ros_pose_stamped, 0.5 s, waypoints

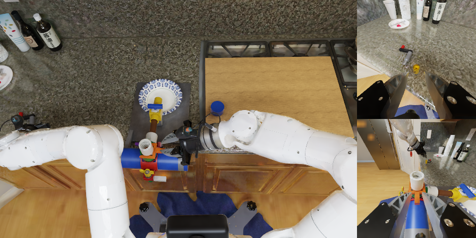R 347 103 202, 7 86 -50, 100 -7 1, 23. L 485 629 98, 63 32 -71, 47 -88 1, 38. Camera -12 0 1031, 49 6 -87, 0 -100 -7
right_pose: {position: {x: 0.3470, y: 0.1028, z: 0.2015}, orientation: {x: -0.633, y: -0.591, z: -0.368, w: 0.339}}
right_gripper: {position: 0.0231}
left_pose: {position: {x: 0.4854, y: 0.6294, z: 0.0984}, orientation: {x: -0.897, y: -0.224, z: -0.370, w: 0.088}}
left_gripper: {position: 0.0381}

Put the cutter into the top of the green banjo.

right_pose: {position: {x: 0.3471, y: 0.1028, z: 0.2016}, orientation: {x: -0.633, y: -0.591, z: -0.368, w: 0.339}}
left_pose: {position: {x: 0.5106, y: 0.6434, z: 0.0563}, orientation: {x: -0.895, y: -0.224, z: -0.375, w: 0.093}}
left_gripper: {position: 0.0387}
